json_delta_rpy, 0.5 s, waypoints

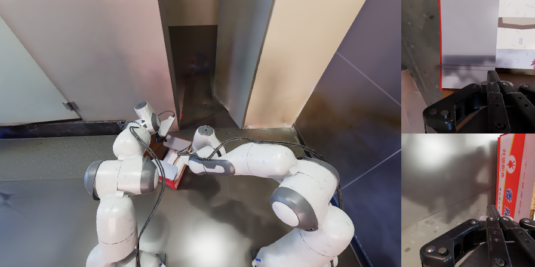R 480 64 199, 8 20 -98, 38 90 21, 0. L 680 256 187, 7 -20 -98, -91 39 -15, 0. Camera -46 31 1106, 65 -1 -76, -4 -100 -1

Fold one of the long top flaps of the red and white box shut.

{"right": {"position": {"x": 30.5, "y": 74.1, "z": 12.8}, "rotation": {"roll": 0.0, "pitch": 0.0, "yaw": 0.1}}, "left": {"position": {"x": -13.8, "y": 134.9, "z": 70.1}, "rotation": {"roll": -25.8, "pitch": -8.4, "yaw": -4.3}}}
